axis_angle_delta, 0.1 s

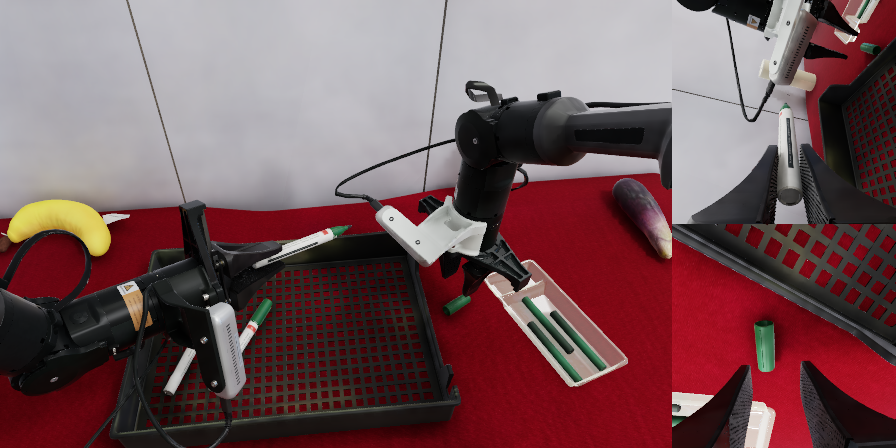R 411 -174 56, 2 2 -100, 86 51 3, 30. L 366 59 167, 54 -83 -17, -37 -5 -93, 13. Camera -16 6 570, 73 -4 -69, -8 -100 -3

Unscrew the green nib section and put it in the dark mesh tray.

right position: -0.1 3.9 6.0; rotation: 0.75 -0.66 -0.12 8.2; gripper: 3.0
left position: 0.0 0.0 0.0; rotation: 0.89 -0.44 0.14 0.1; gripper: 0.0
